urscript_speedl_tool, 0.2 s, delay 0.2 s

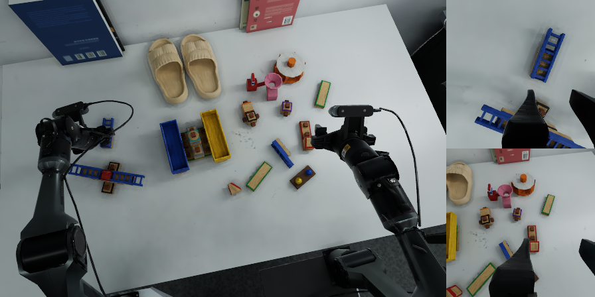R 274 714 271, -1 74 68, 100 -1 2, 67. L -358 841 277, -1 98 21, 95 -6 30, 51. Camera 930, 0 96 29, 100 0 0

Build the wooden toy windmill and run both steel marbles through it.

speedl(in_tool([0.000, 0.000, 0.000, 0.00, 0.00, 0.00]), a=5) # right
rq_move(81) # right
speedl(in_tool([0.015, -0.001, 0.023, -0.01, 0.03, 0.36]), a=5) # left
rq_move(122) # left
